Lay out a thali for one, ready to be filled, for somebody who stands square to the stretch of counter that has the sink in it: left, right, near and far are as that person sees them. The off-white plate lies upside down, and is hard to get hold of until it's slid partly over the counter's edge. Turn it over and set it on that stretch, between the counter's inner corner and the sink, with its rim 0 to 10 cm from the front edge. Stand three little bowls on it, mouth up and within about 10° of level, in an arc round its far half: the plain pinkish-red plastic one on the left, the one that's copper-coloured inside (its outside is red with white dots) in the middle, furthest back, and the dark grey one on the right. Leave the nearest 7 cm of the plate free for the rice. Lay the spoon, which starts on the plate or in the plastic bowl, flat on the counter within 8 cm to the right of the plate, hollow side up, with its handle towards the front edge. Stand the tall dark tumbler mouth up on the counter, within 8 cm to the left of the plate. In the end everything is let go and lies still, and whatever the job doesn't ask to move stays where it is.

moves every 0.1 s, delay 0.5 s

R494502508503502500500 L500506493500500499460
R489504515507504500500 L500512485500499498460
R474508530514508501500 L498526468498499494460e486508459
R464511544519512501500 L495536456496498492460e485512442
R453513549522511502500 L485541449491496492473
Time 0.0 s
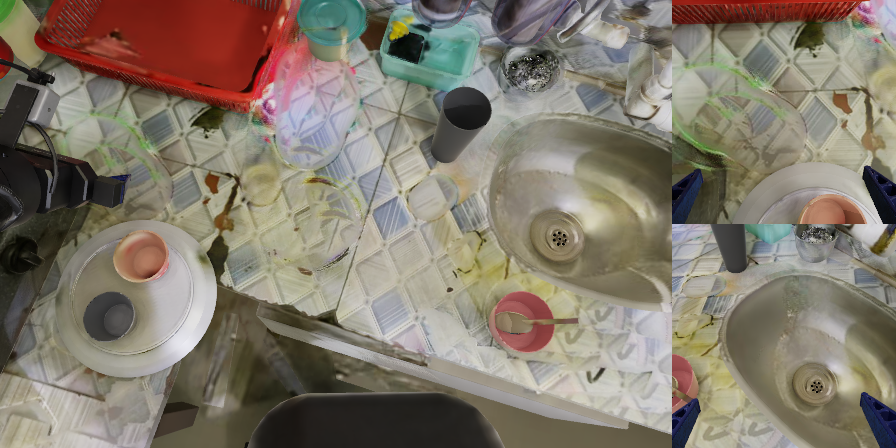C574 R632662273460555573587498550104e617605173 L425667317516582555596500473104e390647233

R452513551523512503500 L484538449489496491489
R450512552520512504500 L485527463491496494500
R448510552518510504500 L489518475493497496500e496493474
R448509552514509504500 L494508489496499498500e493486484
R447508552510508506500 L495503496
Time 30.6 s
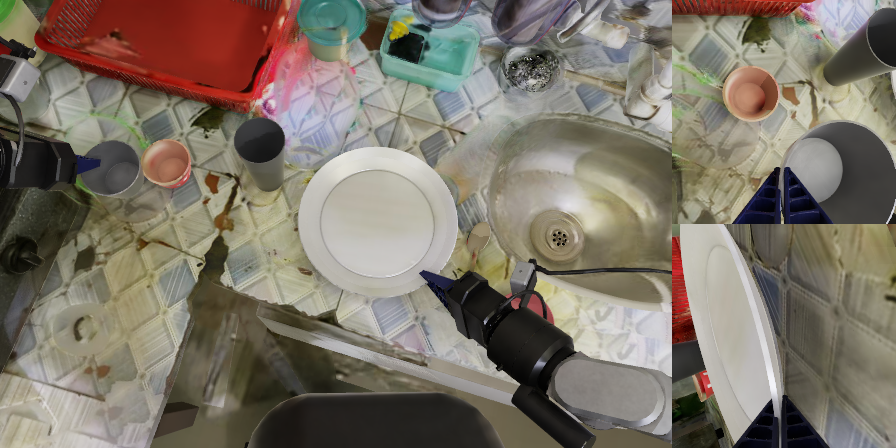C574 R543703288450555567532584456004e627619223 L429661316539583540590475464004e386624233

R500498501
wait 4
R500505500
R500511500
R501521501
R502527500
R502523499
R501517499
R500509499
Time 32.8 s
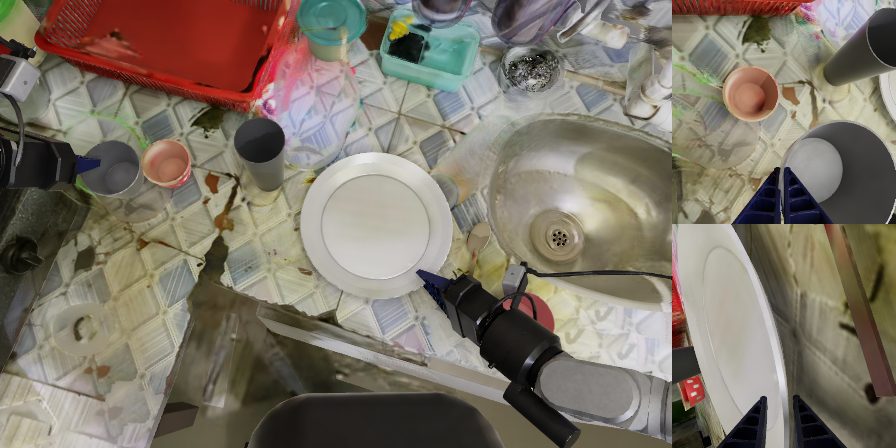C574 R544713290450554568533584457019e627628225 L429661316539583540590475464004e386624233

R499502498
R499502498
R500502498
R500502498
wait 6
R502497496 L510502499
R505494493 L519504498499500500497
R511483485 L541508496497502501497
R515473480500499499500 L556511495497502501497
R515473484499492493500 L566513493497503501497
R514475490499485489500 L567514493497503501497
R515480499500479484500 L569515493498504501497
R516489503499474479500 L568517494499504501497
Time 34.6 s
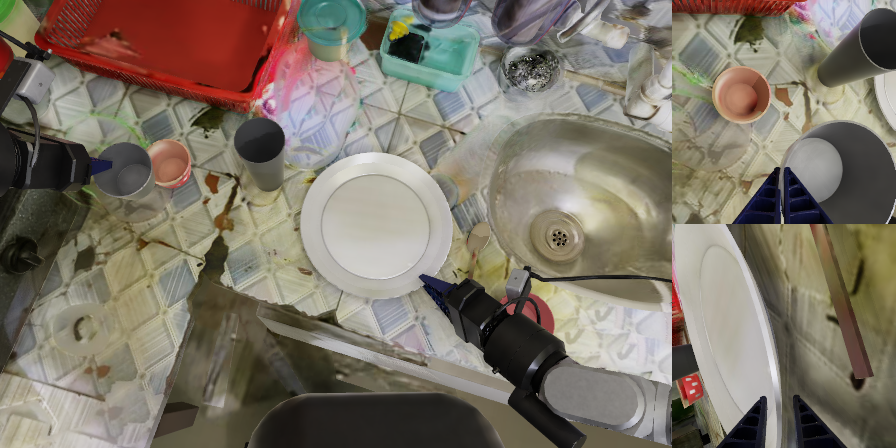C574 R546711286450555567532584456019e627622222 L437663316538584538591474466004e388626237

R519491506500472479510 L567518494500504500497
R522490507501472480510 L567518494500503500497
R525490506501472481506 L567519494500503500497
R527490505501471481500 L566520495501504500497
R529490502500471483500 L564522497502503500497
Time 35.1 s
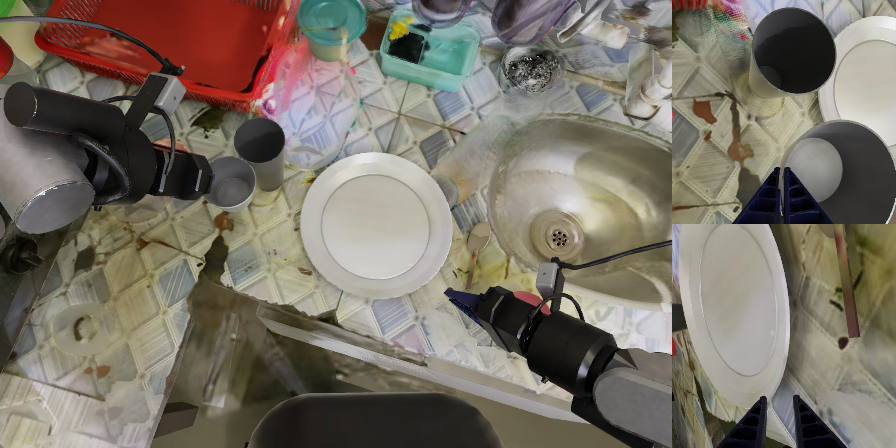C574 R554702279447570548563571467019e626604216 L472671314539586533590474464004e401633254

R531490501501470485500 L564523497502503500497
R536490499503470486500 L564524497503503500497
R539490498504469486500 L563525499504502499497
R542491496504470487500 L550521498503502499497
R543491495505472489500 L537517499502502500497
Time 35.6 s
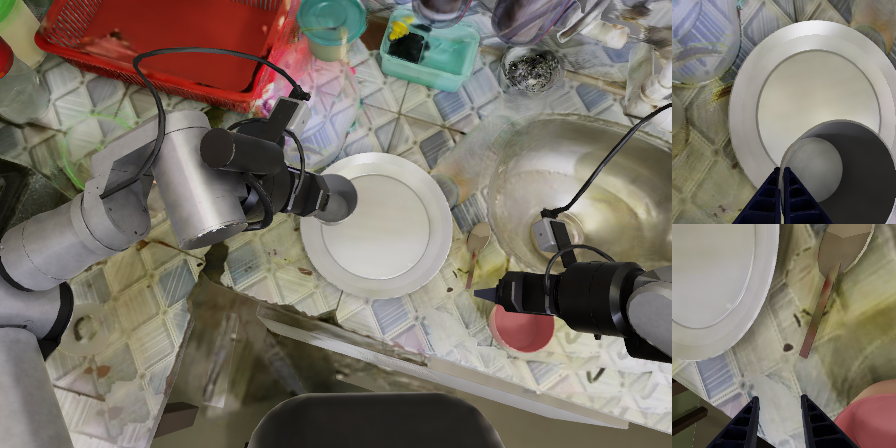C574 R568699279456588520590542511029e625601218 L507682313540585533588474459004e423640267

R533493496504481492500 L519509501
R521495497503488495500 L507503500
R509497499502494498500
R504499500
hold
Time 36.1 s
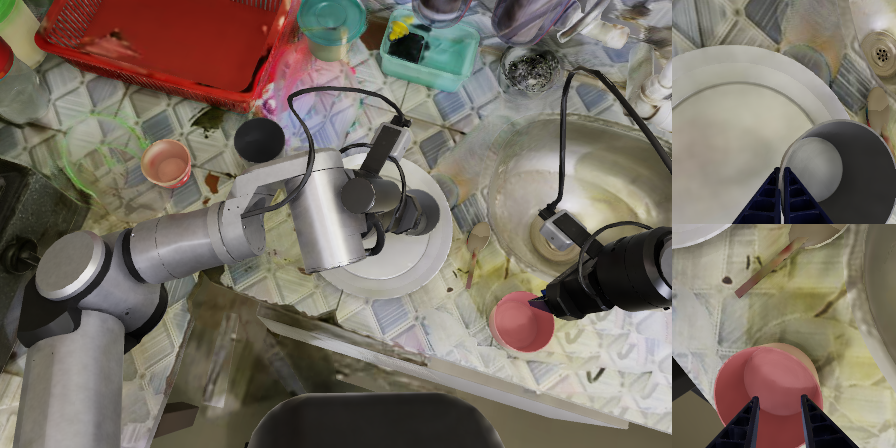C574 R589695276472596505575519563029e624601219 L536692313543583536586476454004e444646271

hold
hold
R499506501 L500507500
R497513501 L500513501
R492527501 L500526501
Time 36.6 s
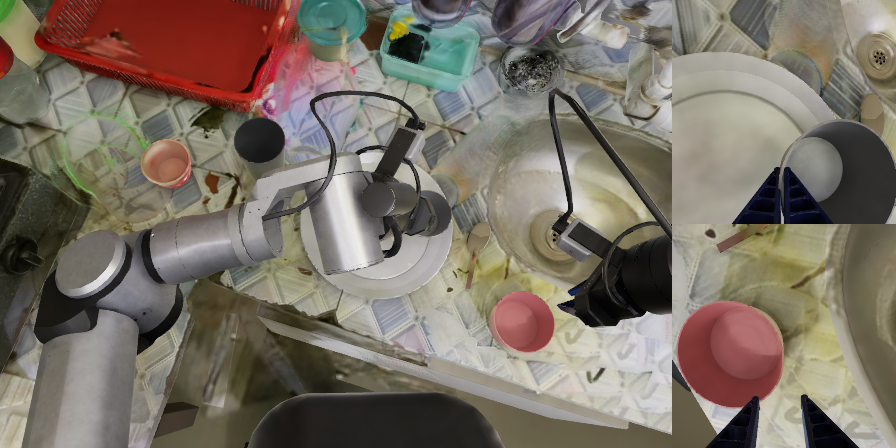C574 R594694276476597505569514571029e624600217 L538693313543583536585476454004e448647271

R489537501 L500534501
R489533499 L499532499
R491525499 L499524499
R494514500 L500512500
R497506499 L499506499
R499502500500500500471 L500502500500500500518
R499502500500500500471 L500502499500500500518
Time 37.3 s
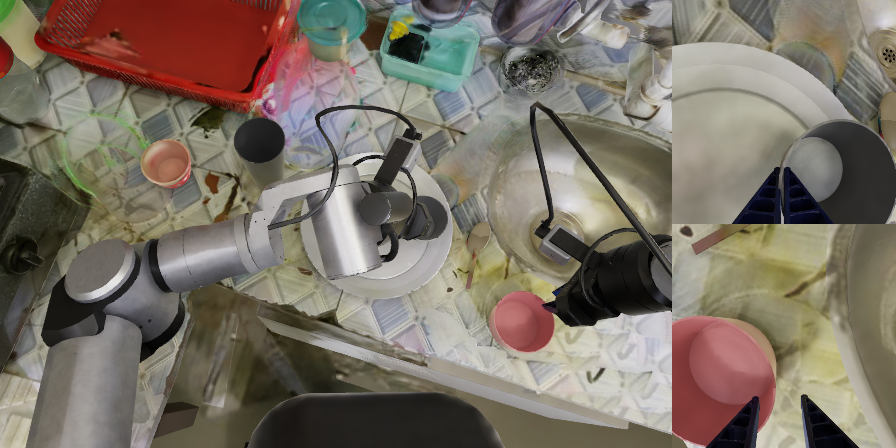C574 R591707277476597505569513571029e625605221 L538705314543583536585476454004e448651269

R498501500500500500484 L499502499500500500513
L499502499
hold
hold
R499493500 L497494497
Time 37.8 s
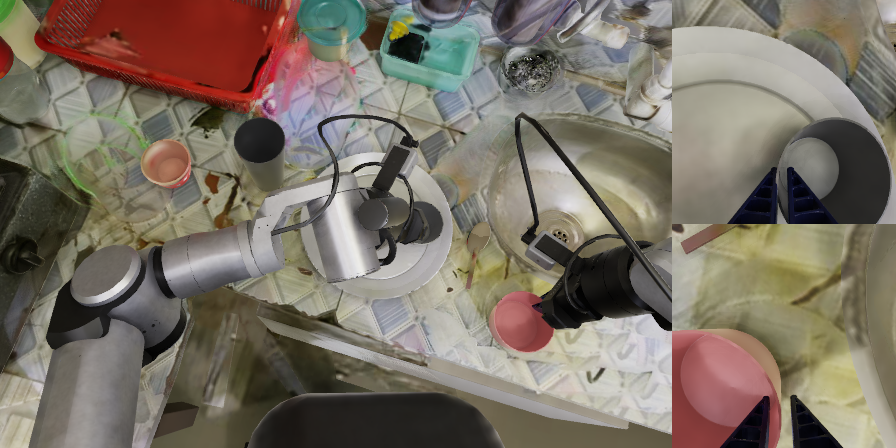C574 R590711277476597505569514571003e625608223 L538708314543583537585476454020e448654268

R499486500 L495487496
R490474508500501501497 L484477494500500501500
R480466516500503501497 L473470492501499502500
R464470529500506501497 L455477494502499505500
R451476537500508501497 L443486494503500508500
R444481542501508501497 L434494497503499509500
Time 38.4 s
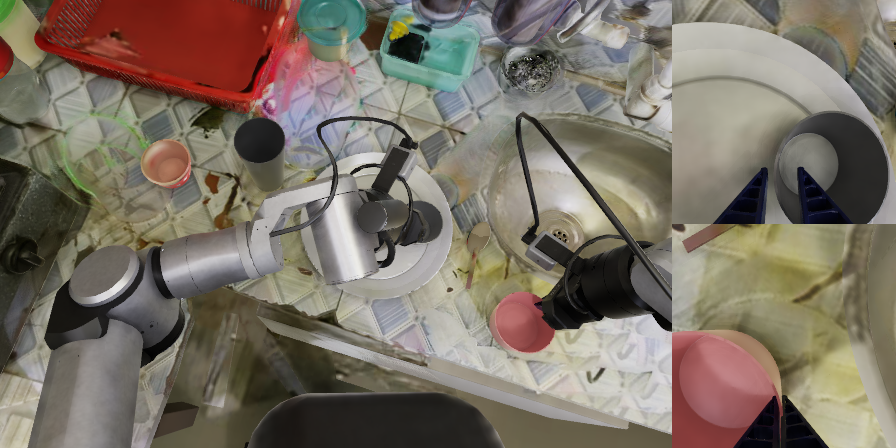C574 R590709276476597504570514570003e625609225 L537707312542583536585477453021e445653268

R444484543501509501497 L433496498503500509500
R442488543501509501497e470525554 L431497503503501509509
R443490542501509500497e463518553 L432496505504502509509
R442493541501508500497 L432497509504502509505
R443496541501508499497 L433498511503503508500
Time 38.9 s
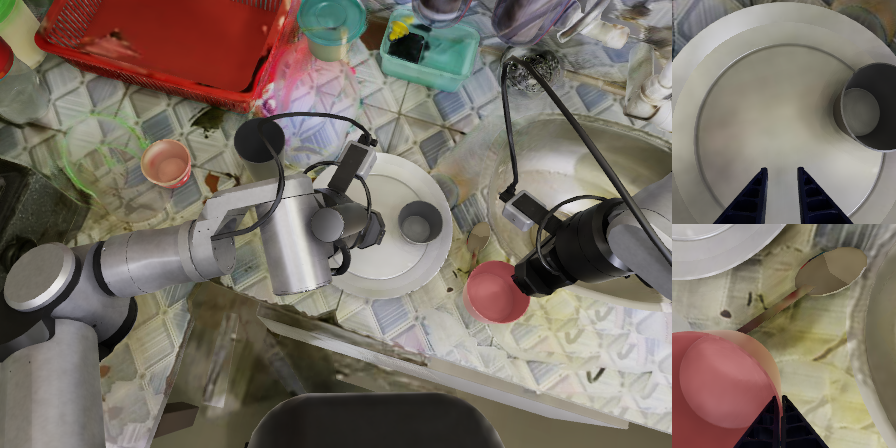C574 R572696289476597505579516560003e620614237 L512697309533586540588488454021e429647267

R445500539501508499497 L433498515504504508500
R447501537502507499497 L433498517504504508500
R462501527501505499497e460490521 L437498518504505507500
R475500518501503500497e473486512 L439498521504505507500
R491499511 L455499516503502505500
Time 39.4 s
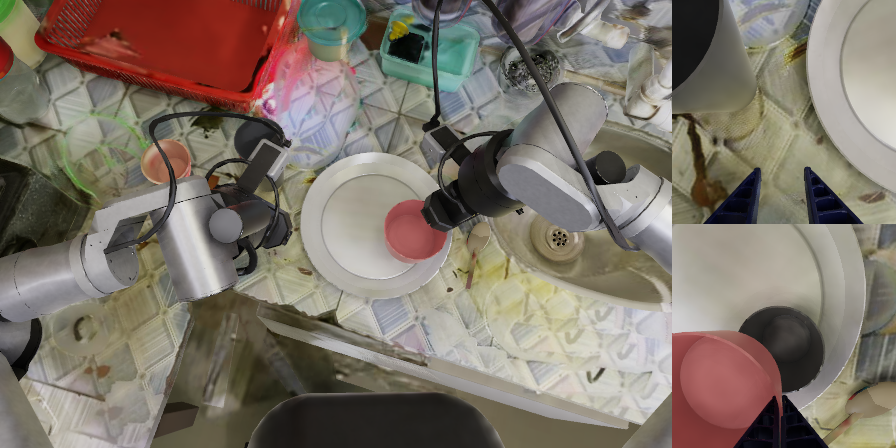C574 R541693310478597510588515545003e602623261 L476696313520588544586506450030e407641257

R496499502 L472500510502501502500
L488500504
R499498500e499493500 L494499501
R499498500e499493500
R500498501
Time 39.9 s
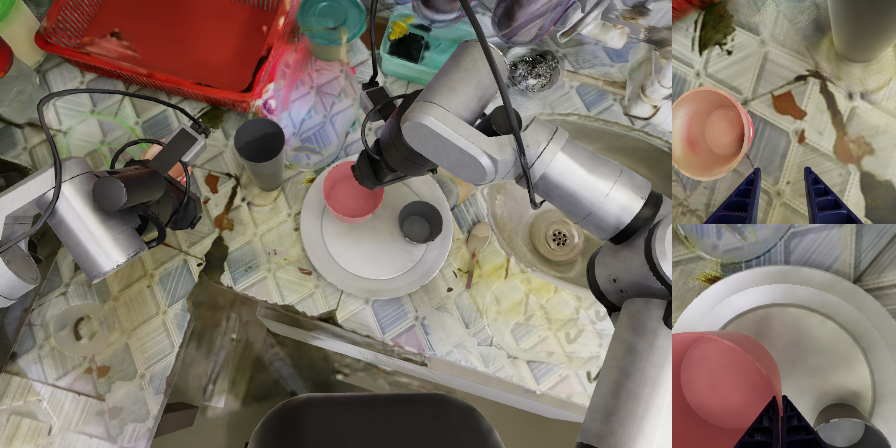C574 R524694322480597514591514538003e584622272 L445695321512586549579521443030e393633244

hold
R499498501
R499498501
hold
hold
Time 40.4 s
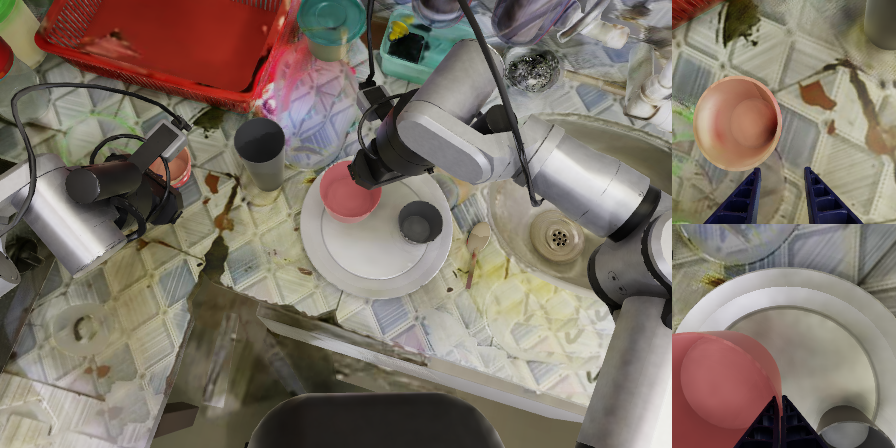C574 R524694322480597513591514538003e583621273 L443696322513586549579521442030e391633242

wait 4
R499506500 L501507504
R499513500501501499497 L502513508
R500527499 L503526514
R499536497501499499497 L504534519
R500532497e500509500 L504532515
R499524496e499505500 L502525512
R500512499 L501515507
R501506499 L500507502
R500504499500500500518 L500503501500499501470
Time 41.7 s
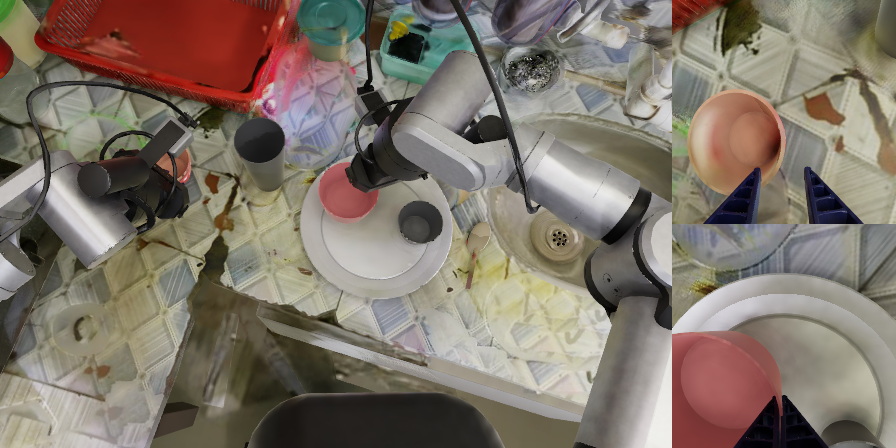C574 R524702323481597516592512538003e583623273 L444704328513586550578522442030e394637245

R500504499500500500518 L500503501500499501470
R500503499500500500513 L500503500499500500485
R500502498 L500502500499500500495
R500502498 L500502500500500500495
R500502498 L500502499500500500495
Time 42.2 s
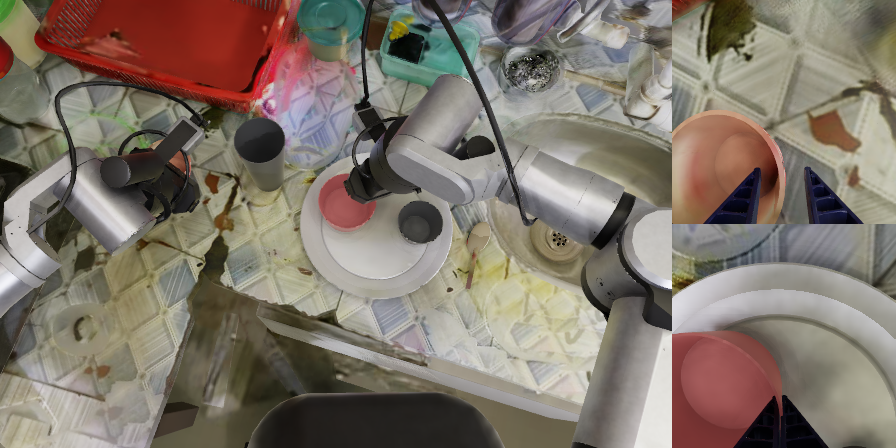C574 R523708323481597516592512538007e583625273 L445710332512586550579522443016e397642247

R501502498 L500502499
R501502499 L500502499
R501502499 L500502499
R501502499 L500502499
R501502499 L500502499
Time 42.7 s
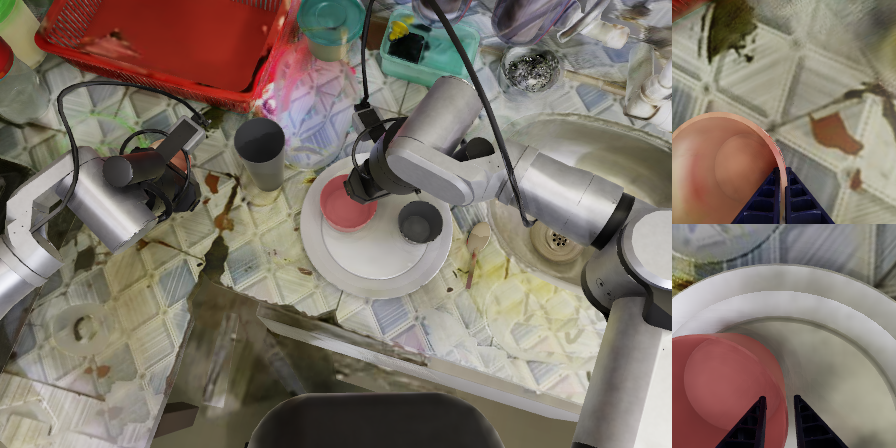C574 R523708323480597517592512538020e583626273 L445710332512586550579522442005e398643248

R501502499 L500502499
R501502499 L500502499
R501502499
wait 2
R501493499 L500494499
R502485498 L500487499
R511473496 L505471492500502500495
R519465495 L511458486501505500496
R539469494 L522457471501509500495
R553477491 L529461458501513500495
R564484489 L535464453501516501495
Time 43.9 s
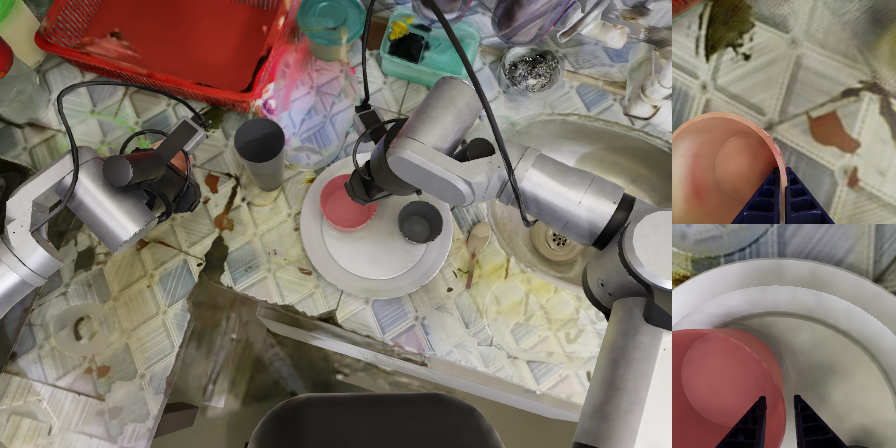C574 R524707322481597516592512538020e586624271 L445709331512587548579521442005e397641247

R563486488 L537466454501516501495
R565487489499501500540 L546470460501518500495
R565487490499501500540 L552473466501519500495
R554489492500501500540 L560480476501520499495
R544490494501501500540 L563487485502521499495
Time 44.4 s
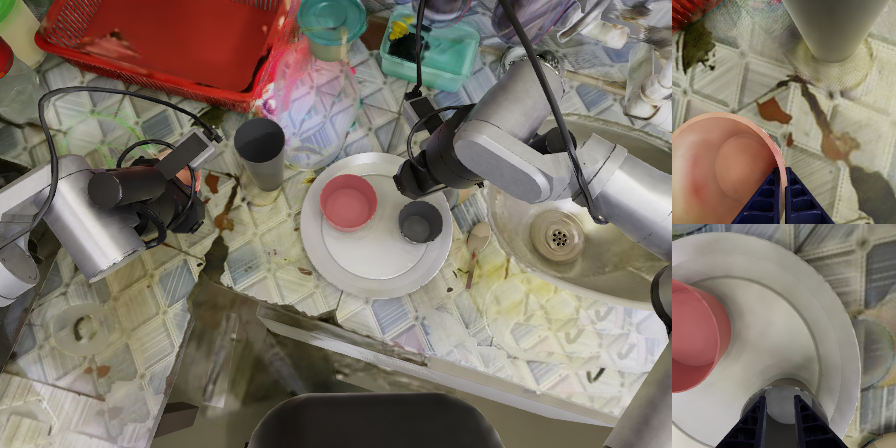C574 R547694319481597516592512538020e600617263 L456691313520587544568520429005e394633246

R523494496500500501538 L564497496501520500495
R510497499500501500522 L565503506501519500496
R501499500500500500507 L563510517501517500496
L561514523500515499496
L557519530500513499496
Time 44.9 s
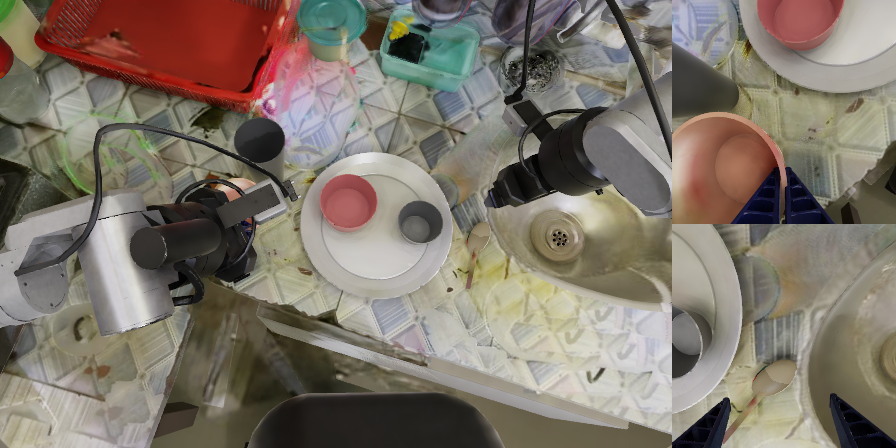C574 R577688314481597516591512539081e614612249 L485680297535587535539520410005e404633255

L554521535501512500496
Re499493499 L546520532501510500496
Re499492499 L541517528501508500496
L524510518500504500496
L510503509
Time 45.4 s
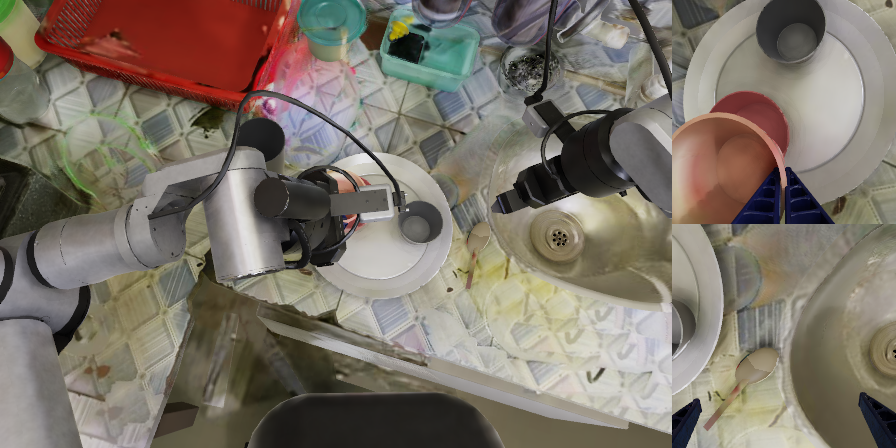C574 R579687314481597516592512538102e615611247 L518686306546586522508521403005e428639269

L502500506
L502498502
L501498501
L501498501
L501498501
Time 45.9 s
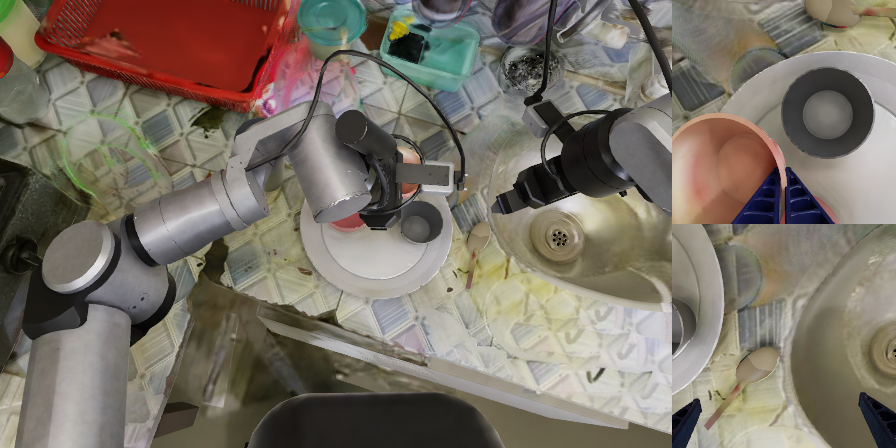C574 R579687314481597516592512538102e615610247 L535694317548586517496521402005e447641273

L501498501
L501498501
L501498501
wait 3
L500506501500501500496
L500512501
L498526500
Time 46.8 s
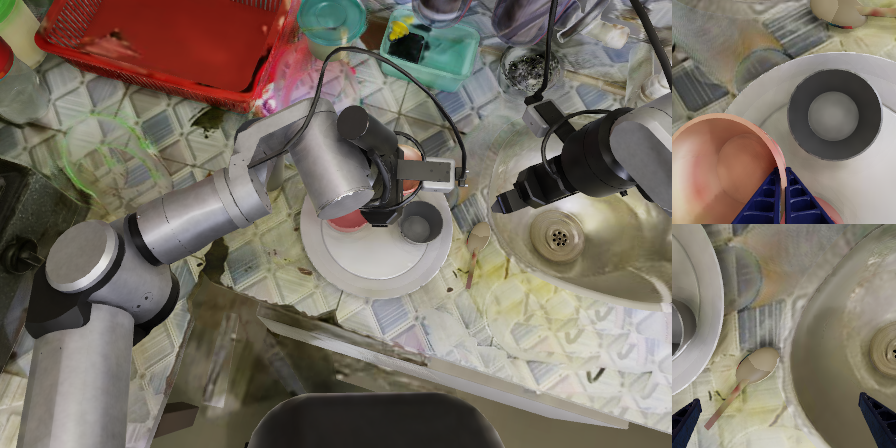C574 R579687314481597516592512538102e615610247 L535694317548586517496522402005e448641273

L499535500
L498531499
L499522499
L499512500
L499506499
L499503500499500501518
L499503499499500501518
